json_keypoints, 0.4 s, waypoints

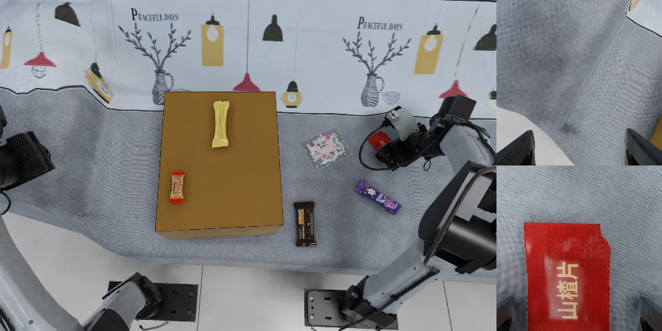R 400 -363 15, 32 19 -93, 57 -82 2, 81. L 232 396 289, 43 26 -87, 51 -86 0, 60. Camera 52 8 806, 34 1 -94, 4 -100 0
{"right": {"points": [361.8, -385.7, 126.8, 370.8, -321.0, 14.1, 428.7, -404.3, 16.6]}, "left": {"points": [180.6, 365.6, 393.3, 252.4, 362.0, 289.3, 211.9, 431.0, 289.7]}}

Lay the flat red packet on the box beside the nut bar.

{"right": {"points": [358.9, -378.3, 107.9, 365.0, -314.7, -4.6, 421.4, -393.1, -4.4]}, "left": {"points": [180.6, 365.8, 393.5, 252.4, 361.6, 289.4, 212.0, 431.1, 289.8]}}
